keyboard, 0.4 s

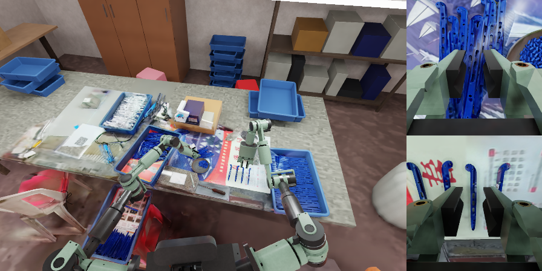R 234 1120 710, -3 99 -10, 97 0 -25, 21. L -71 1155 833, 52 81 27, 42 3 -91, 19. Camera 1181, -2 76 66, 100 3 0

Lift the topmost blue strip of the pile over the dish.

L> d1 f2
